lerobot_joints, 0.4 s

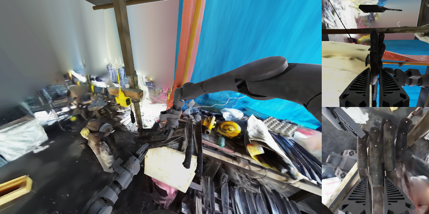R joints 56 -19 -130 -77 54 -17 54, 553 -16 27, -8 25 -96, 96 28 0, 46. L joints 92 19 -1 -116 -100 18 -14, 462 118 20, 89 -45 -7, 6 -3 100, 29. Base. Camera 57 24 563, 87 0 -50, 0 -100 0
{"right_j1.pos": 56.2, "right_j2.pos": -19.4, "right_j3.pos": -129.6, "right_j4.pos": -76.7, "right_j5.pos": 54.0, "right_j6.pos": -17.3, "right_j7.pos": 53.9, "right_grip.pos": 39, "left_j1.pos": 91.9, "left_j2.pos": 19.1, "left_j3.pos": -0.7, "left_j4.pos": -116.2, "left_j5.pos": -99.6, "left_j6.pos": 18.1, "left_j7.pos": -13.7, "left_grip.pos": 24, "forward.pos": 0.0, "left.pos": 0.0, "turn_left.pos": 0.0}

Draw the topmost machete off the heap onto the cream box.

{"right_j1.pos": 56.2, "right_j2.pos": -19.4, "right_j3.pos": -129.8, "right_j4.pos": -76.9, "right_j5.pos": 53.8, "right_j6.pos": -17.0, "right_j7.pos": 53.8, "right_grip.pos": 39, "left_j1.pos": 91.9, "left_j2.pos": 19.1, "left_j3.pos": -0.7, "left_j4.pos": -116.1, "left_j5.pos": -99.6, "left_j6.pos": 18.1, "left_j7.pos": -13.9, "left_grip.pos": 20, "forward.pos": 0.0, "left.pos": 0.0, "turn_left.pos": 0.0}
